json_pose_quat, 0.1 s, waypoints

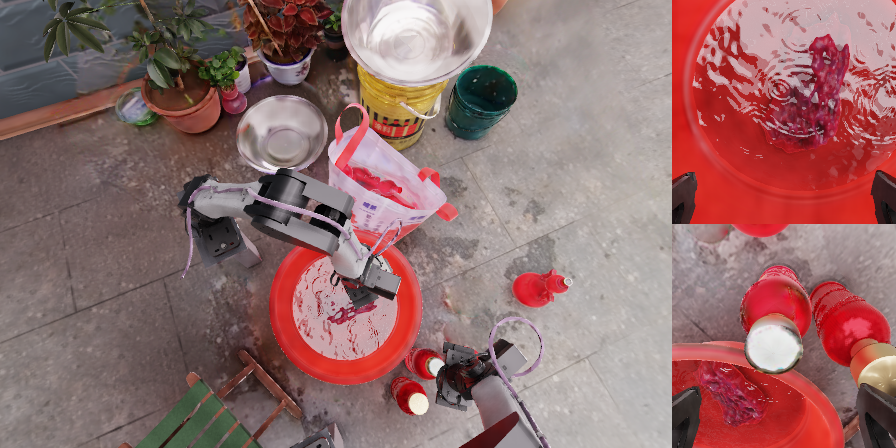R 333 -256 298, 1 1 -100, -66 -75 -1, 79. L 244 41 250, 5 0 -100, -1 -100 0, 90. Camera 137 -59 1167, 14 28 -95, 89 -46 0
{"right": {"position": [0.333, -0.256, 0.298], "rotation": [0.004, -0.936, 0.351, -0.002], "gripper": 0.079}, "left": {"position": [0.244, 0.041, 0.250], "rotation": [0.002, -1.000, 0.003, -0.024], "gripper": 0.090}}

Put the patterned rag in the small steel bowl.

{"right": {"position": [0.334, -0.252, 0.297], "rotation": [0.003, -0.935, 0.354, 0.005]}, "left": {"position": [0.236, 0.029, 0.227], "rotation": [0.006, -1.000, -0.001, -0.018]}}
